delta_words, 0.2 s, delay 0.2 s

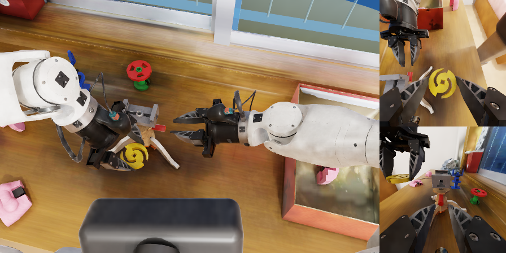R -32 742 409, -93 31 19, 19 -1 98, 30. L -127 692 318, 49 86 -14, -27 -1 -96, 58. Camera 854, -1 87 49, 100 1 0

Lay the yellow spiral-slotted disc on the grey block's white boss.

R open 1 L right 2 up 26 away 53 ccw 9 close 41
